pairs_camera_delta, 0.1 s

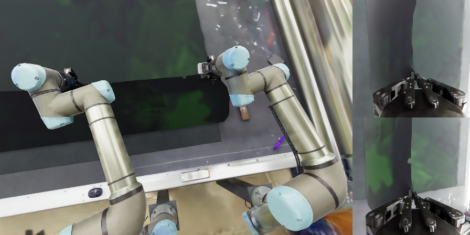R 154 -227 827, -13 -14 98, -11 -98 -16, 9. L -449 -150 765, -12 -13 98, -11 -98 -15, 9. Camera 1057, 8 -20 -98

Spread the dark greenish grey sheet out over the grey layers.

R: position x=+12 y=+50 z=-51 rotation rx=+0.0 ry=+0.2 rz=+0.0 grip=-9 | L: position x=+10 y=+49 z=-52 rotation rx=+0.1 ry=+0.0 rz=+0.0 grip=-9
